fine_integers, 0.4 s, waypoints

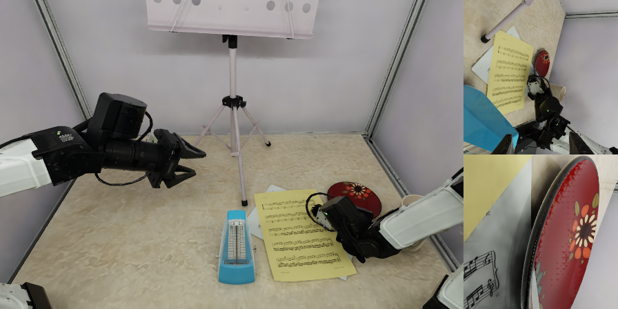R 291 -334 38, 76 -39 -52, 47 -22 86, 28. L 250 88 286, 42 -74 -52, 26 -45 85, 42. Camera -181 6 666, 77 1 -64, 0 -100 -1
29070,-33410,3798,18528,11537,6353,2830,25047,8823,28599,20616,5499,2970,4231

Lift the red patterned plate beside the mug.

30483,-33471,2824,18522,12064,6393,2816,25050,8822,28614,20604,5492,2977,4272
